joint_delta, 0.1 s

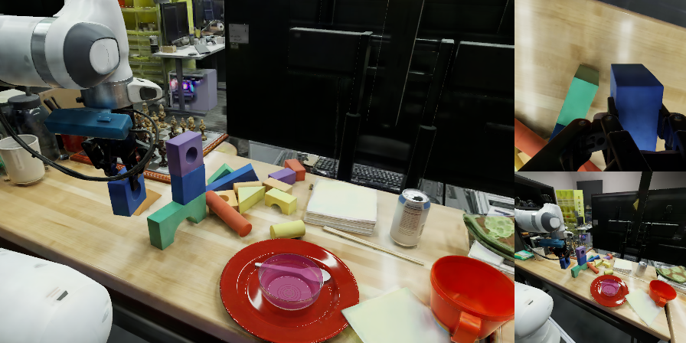R joints 14 -34 15 -152 10 119 0, 315 179 158, 0 0 -100, -35 94 0, 36. Camera -79 -352 522, 76 44 -48, 51 -86 2

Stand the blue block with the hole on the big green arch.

R481509498508496501527464
